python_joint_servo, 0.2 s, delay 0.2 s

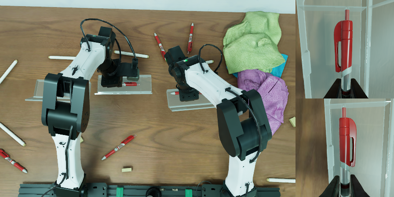R joints 25 120 83 -53 17 110, 367 -132 40, 11 -26 -96, -99 -10 -9, 11. L joints -11 128 96 -61 18 81, 394 135 40, -10 -28 -96, -99 -1 11, 11. Camera 37 40 930, 32 -2 -95, 1 -100 2
right.servo_j([0.441, 2.102, 1.446, -0.929, 0.289, 1.917])
right.gripper.move(0.011)
left.servo_j([-0.185, 2.239, 1.668, -1.071, 0.311, 1.410])
left.gripper.move(0.011)

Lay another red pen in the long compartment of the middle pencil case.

right.servo_j([0.443, 2.157, 1.459, -0.887, 0.286, 1.916])
right.gripper.move(0.000)
left.servo_j([-0.192, 2.284, 1.672, -1.083, 0.287, 1.395])
left.gripper.move(0.000)
